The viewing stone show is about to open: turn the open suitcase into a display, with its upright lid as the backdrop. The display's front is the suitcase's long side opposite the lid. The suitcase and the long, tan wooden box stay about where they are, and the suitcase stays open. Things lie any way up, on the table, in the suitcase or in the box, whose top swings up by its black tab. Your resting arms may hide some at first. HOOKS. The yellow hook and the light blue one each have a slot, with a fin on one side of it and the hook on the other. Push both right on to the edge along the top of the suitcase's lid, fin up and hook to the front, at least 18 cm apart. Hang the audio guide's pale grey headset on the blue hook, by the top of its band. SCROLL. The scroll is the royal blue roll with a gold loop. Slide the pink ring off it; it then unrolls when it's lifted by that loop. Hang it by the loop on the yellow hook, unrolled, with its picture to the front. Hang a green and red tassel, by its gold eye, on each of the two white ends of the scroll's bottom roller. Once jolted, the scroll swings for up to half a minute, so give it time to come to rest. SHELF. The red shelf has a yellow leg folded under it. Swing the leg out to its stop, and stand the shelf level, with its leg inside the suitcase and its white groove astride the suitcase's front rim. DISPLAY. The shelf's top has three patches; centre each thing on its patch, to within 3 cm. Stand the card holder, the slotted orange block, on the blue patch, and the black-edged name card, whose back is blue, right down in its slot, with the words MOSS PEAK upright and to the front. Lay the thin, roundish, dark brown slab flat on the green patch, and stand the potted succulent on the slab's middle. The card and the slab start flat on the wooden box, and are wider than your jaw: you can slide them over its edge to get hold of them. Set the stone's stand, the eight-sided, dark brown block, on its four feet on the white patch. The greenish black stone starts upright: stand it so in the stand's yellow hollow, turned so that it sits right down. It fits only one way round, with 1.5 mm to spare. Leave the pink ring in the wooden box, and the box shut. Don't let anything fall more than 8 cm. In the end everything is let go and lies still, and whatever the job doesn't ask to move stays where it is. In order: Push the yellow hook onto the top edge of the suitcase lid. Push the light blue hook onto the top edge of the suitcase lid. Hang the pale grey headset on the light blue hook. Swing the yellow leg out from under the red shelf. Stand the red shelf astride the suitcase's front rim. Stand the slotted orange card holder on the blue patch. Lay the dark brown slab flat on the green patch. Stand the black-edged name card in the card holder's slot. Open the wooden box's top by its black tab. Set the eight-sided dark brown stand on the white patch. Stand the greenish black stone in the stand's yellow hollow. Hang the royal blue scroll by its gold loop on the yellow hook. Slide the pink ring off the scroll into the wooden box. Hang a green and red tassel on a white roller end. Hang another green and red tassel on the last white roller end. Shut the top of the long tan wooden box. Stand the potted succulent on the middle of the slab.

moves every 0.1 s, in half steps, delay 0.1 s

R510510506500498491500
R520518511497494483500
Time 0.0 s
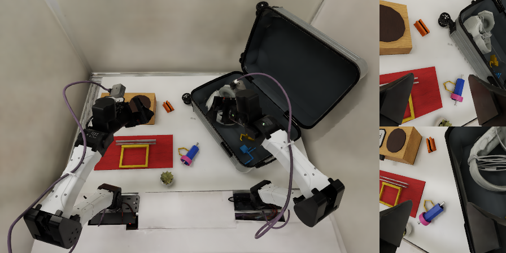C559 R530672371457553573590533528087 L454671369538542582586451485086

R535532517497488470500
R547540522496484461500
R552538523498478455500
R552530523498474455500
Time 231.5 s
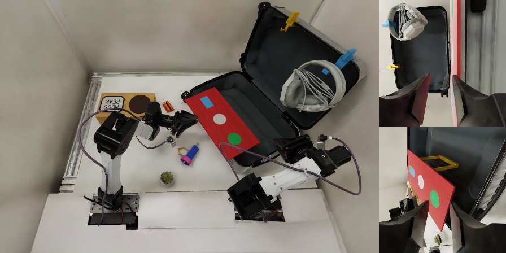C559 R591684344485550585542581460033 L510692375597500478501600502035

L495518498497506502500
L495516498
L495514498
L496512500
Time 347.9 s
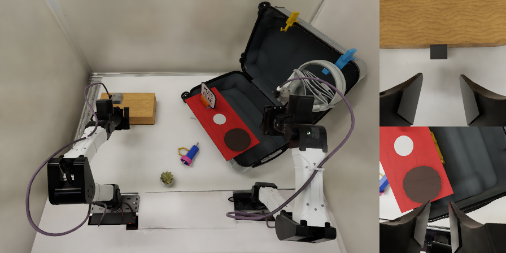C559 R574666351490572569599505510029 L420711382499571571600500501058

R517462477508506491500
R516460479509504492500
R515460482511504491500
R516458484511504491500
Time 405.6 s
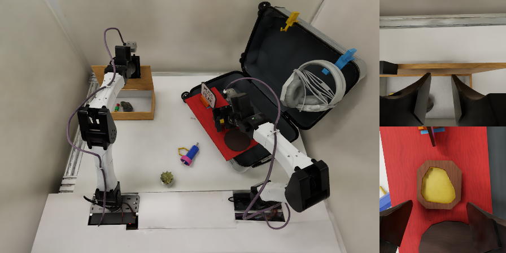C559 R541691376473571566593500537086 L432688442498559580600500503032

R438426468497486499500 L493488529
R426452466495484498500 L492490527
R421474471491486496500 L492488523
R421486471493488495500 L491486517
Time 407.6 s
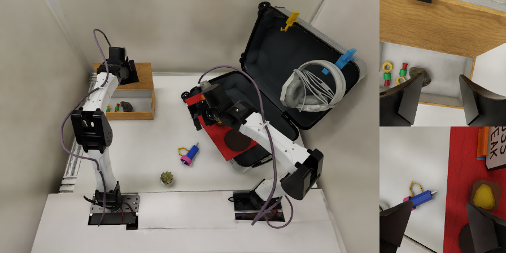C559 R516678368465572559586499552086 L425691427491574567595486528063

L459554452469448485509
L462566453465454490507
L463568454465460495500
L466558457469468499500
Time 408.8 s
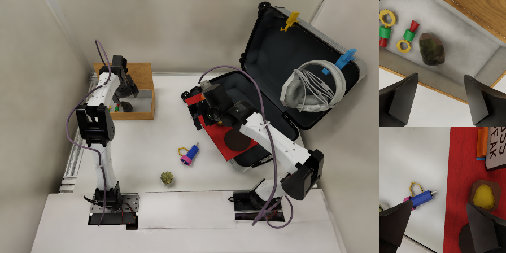C559 R516677368464572559586499552086 L421710415483592536584495554072

L479514487490492506500
L478508489492492507500
L479502491494492506500
L480498493497492506500
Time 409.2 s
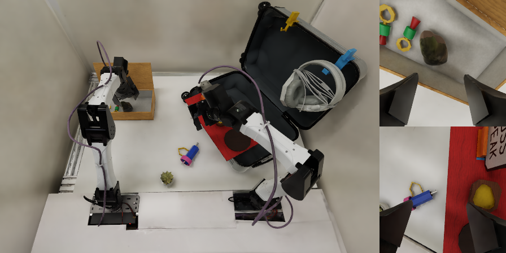C559 R516677368464572559586499552086 L420713414482593533584497554072

L478498494497492506500
L480498493498492505500
L480498493498492505500
L481498495498492505500
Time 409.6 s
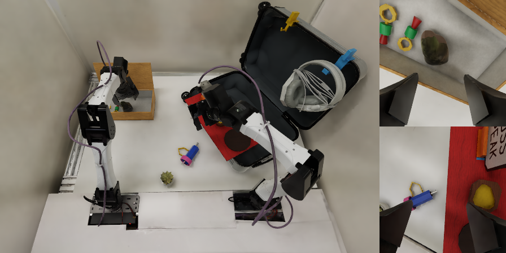C559 R516677368464572559586499552086 L419712414481593532583498555072

L488498495498494504500
L494498497
hold
hold
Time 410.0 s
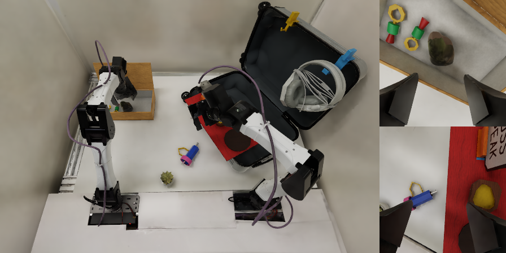C559 R516677368464572559586499552086 L418712414478593531582500558072

hold
hold
hold
hold
hold
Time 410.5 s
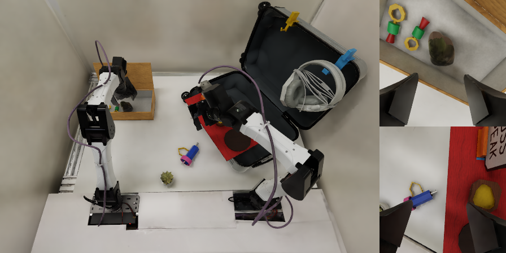C559 R516677368464572559586499552086 L418712414478593530582500558072

hold
L499508503
L498518505
L494532510502498499500
L492546514
L489554513
L490558510500496500500
L493552508
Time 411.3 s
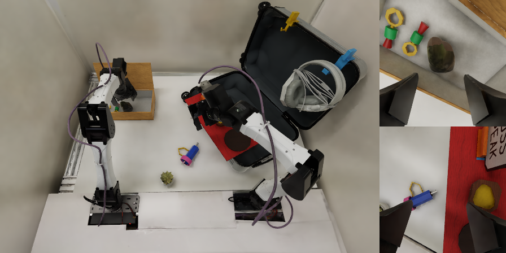C559 R516677368464572559586499552086 L416718415478593530581500559072

L496544509
L495538507
L495534507
L495534503
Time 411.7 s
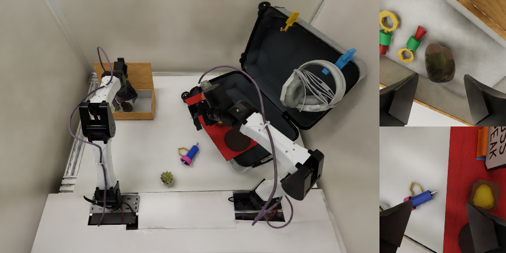C559 R516677368464572559586499552086 L416722417478593531581500559072

L495534503
L496534500
L496534500
L496530498
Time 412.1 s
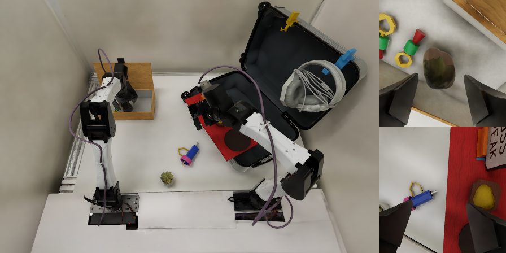C559 R516677368464572559586499552086 L416725417478592531580499559072

L496524498
L496518498
L498516497
L498516497
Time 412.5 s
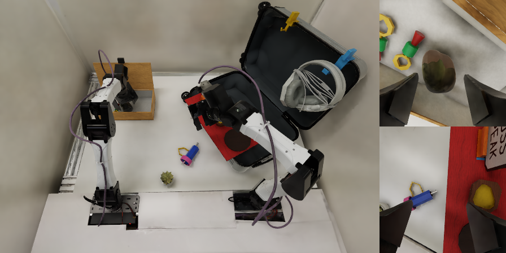C559 R516677368464572559585499552086 L415726418478592531580499560072

L497516495
L497514495
L498508497
hold
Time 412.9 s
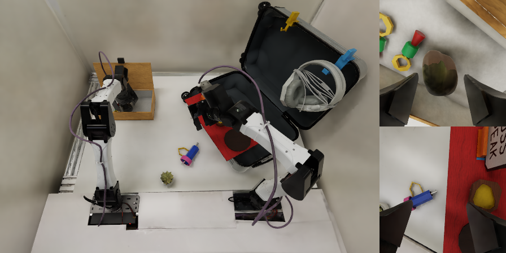C559 R516677368464572559585499552086 L415728417478593530580500560072

hold
hold
hold
hold
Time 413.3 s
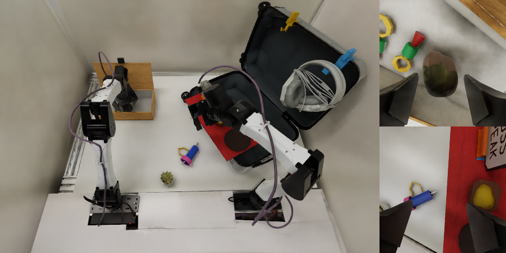C559 R516677368464572559585499552086 L415728417478592531580499560072

L502500499500502500460
L502500499500500500460
L502500499500500500460
L502500499500500500460
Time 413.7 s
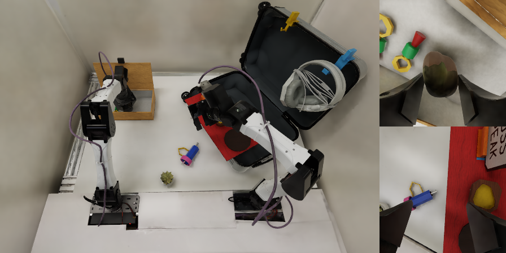C559 R516677368464572559585499552086 L415728417478592531580500560052

L502500499500500500460
L502500499500500500460
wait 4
L502484499
L502468499
L501440497
L501414497
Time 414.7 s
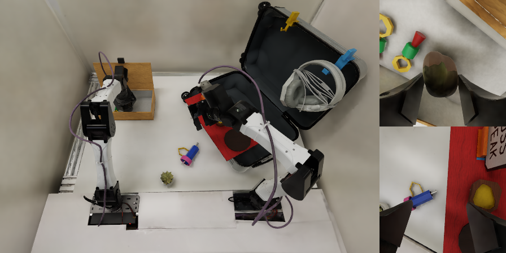C559 R516677368464572559585499552086 L415727416478593530580500560052

L506392499
L513380502504502500490
L525386488
L540394473502504499490
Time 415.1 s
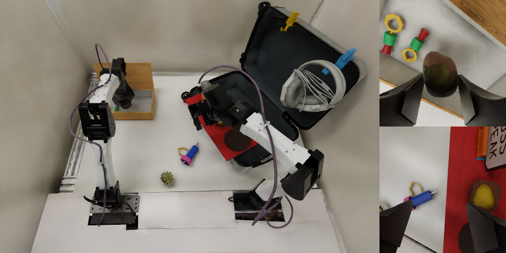C559 R516677368464572559585499552086 L415715417478593530580500560052

L561410466503506498490
L580410466510508497490
L577400477516508496490
L579400481522510494490
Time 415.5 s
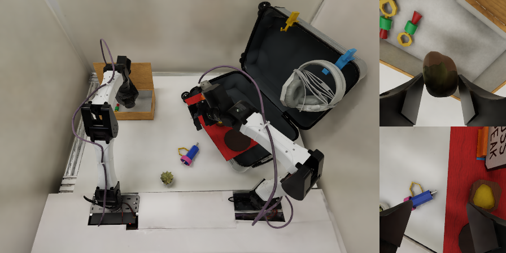C559 R516677368464572559585499552086 L425710413480594529583501556052

L581412484521510493490
L585426484520510491490
L593436489521512488490
L596442487521512488490
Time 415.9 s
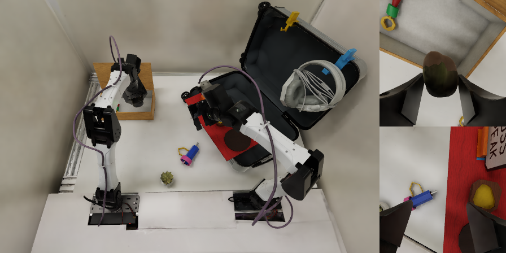C559 R516677368464572559585499552086 L437705410483593533586498550052

L601442487522514485490
L602446486522514485490
L600452485521514484490
L598458482519512485490
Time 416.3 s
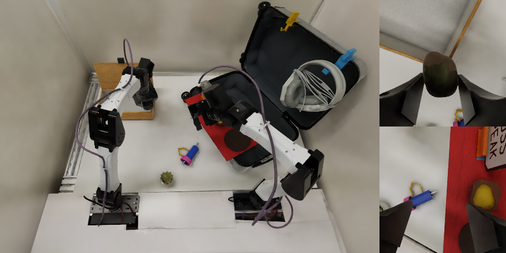C559 R516677368464572559585499552086 L451706406488592536590495543052

L590470477515512487490
L586480474514510488490
L578484472512510489490
L568494471509508492490
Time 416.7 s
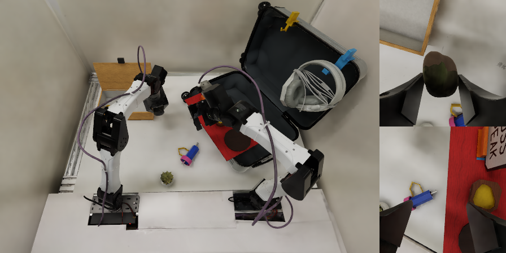C559 R516677368464572559585500552086 L464711399491593535593495536052

L559500471509506495490
L550502471510504497490
L535488485512502498490
L526482492513500499490
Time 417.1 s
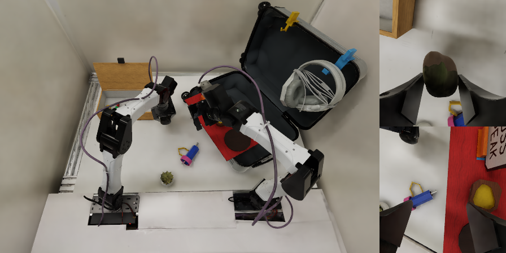C559 R516677368464572559585500552086 L471720391491595531595498532052

L521476500515498498490
L518478499513498499490
L516480496512498500490
L513474499512500500490
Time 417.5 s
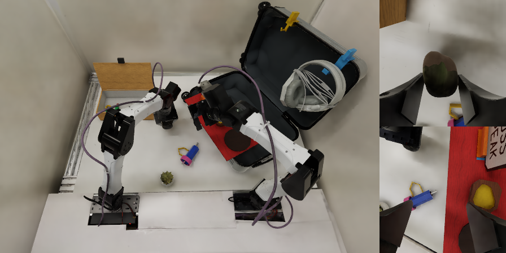C559 R516677368464572559585500552086 L472724389489594531595500532052

L514472501511500499490
L513474502511500499490
L513474502511500499490
L512478500509500500490
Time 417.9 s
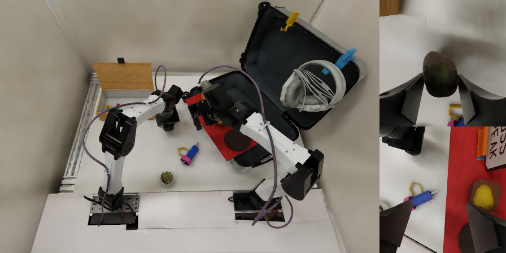C559 R516677368464572559585500552086 L474725387488594531595502531052

L510476501509498500490
L510472506511498499490
L507470508511498499490
L505470509510498497490
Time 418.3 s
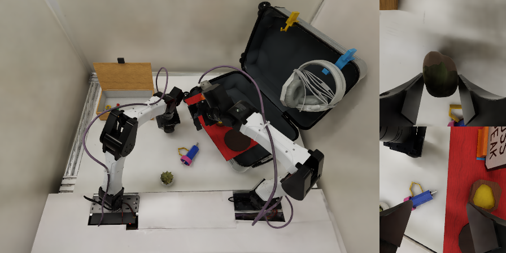C559 R516677368464572559585500552086 L474727386488594531595502531052

L506468510510498497490
L506466510510500497490
L506466510510500497490
L506466510510500497490
L506468510510500497490
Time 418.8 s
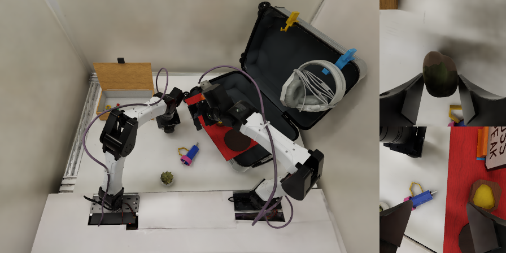C559 R516677368464572559585500552086 L474726386487594532595502531052

L507474508508500498490
L506484506
L504494507
L503498505
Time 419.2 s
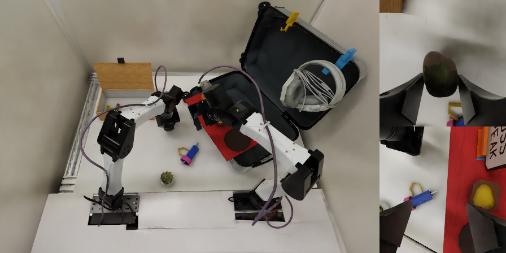C559 R516677368464572559585500552086 L474723387488593535595500532052

L503498505
hold
L502504499
L499506498
